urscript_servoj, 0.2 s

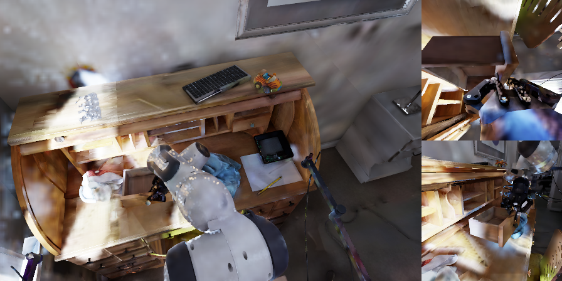R joints -19 11 23 -128 51 130 -117, 531 157 396, 2 66 -75, -99 8 5, 18. Camera 67 37 1334, 57 -17 -80, -27 -96 1
servoj([-0.3354, 0.1870, 0.3927, -2.2397, 0.8970, 2.2641, -2.0487])
rq_move(200)

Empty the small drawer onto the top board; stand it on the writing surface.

servoj([-0.3355, 0.2626, 0.3946, -2.2242, 0.9130, 2.3136, -2.1611])
rq_move(255)
